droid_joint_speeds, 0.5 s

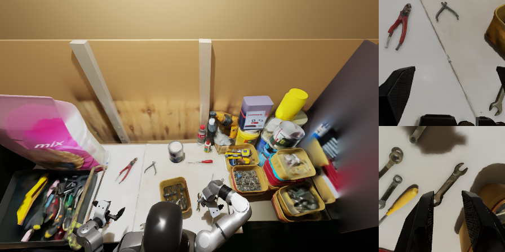R joints -103 -74 102 -14 -39 -63 34, 204 -164 108, -3 2 -100, -48 87 3, 26. L joints 23 39 73 -46 -19 72 -79, 160 291 187, 76 -27 -59, -31 -95 4, 82. Camera -50 -61 1051, 66 0 -75, 3 -100 2

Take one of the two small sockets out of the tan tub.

[-0.11, 0.67, -0.03, 0.07, 0.31, 0.23, 0.21, 0.67, 0.00, 0.00, 0.00, 0.00, 0.00, 0.00, 0.00, 0.00]
